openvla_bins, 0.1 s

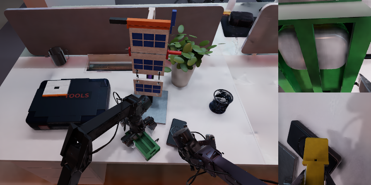R 195 211 754, 11 3 99, 14 99 -4, 20. L 14 216 822, 20 75 63, 76 -52 38, 87. Camera 815, -3 -61 -79

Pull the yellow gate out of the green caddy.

135 129 131 127 135 115 0 128 128 128 128 128 128 255
